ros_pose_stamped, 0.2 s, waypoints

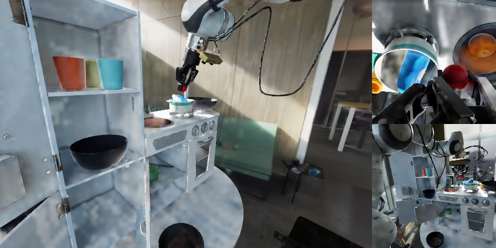R 702 -77 601, 34 5 -94, -22 98 -2, 33. Camera 131 413 643, 71 -65 -27, -67 -75 4
pose: {position: {x: 0.7018, y: -0.0774, z: 0.6007}, orientation: {x: -0.110, y: 0.978, z: 0.008, w: 0.175}}
gripper: {position: 0.0331}

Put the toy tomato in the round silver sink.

pose: {position: {x: 0.6969, y: -0.0259, z: 0.5675}, orientation: {x: -0.173, y: 0.971, z: 0.017, w: 0.166}}
gripper: {position: 0.0003}
